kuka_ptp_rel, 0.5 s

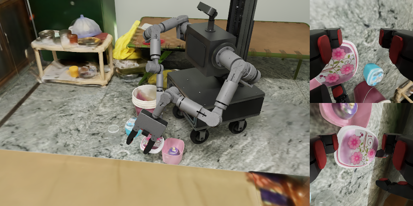R joints -8 110 122 59 -92 2 -59, 409 165 187, 23 58 -78, 29 73 62, 106. L joints -124 -74 143 -94 -31 79 -106, 575 219 179, 32 -25 -91, 70 -59 41, 106. Camera 911 1474 1402, -28 -78 -56, -94 34 0

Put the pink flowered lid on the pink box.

R: PTP_REL {A1 3.50, A2 4.50, A3 -6.50, A4 1.44, A5 -0.62, A6 -5.09, A7 7.48}
L: PTP_REL {A1 2.03, A2 1.97, A3 0.62, A4 -5.33, A5 0.88, A6 2.71, A7 -2.91}
L: GRIP(105.7)
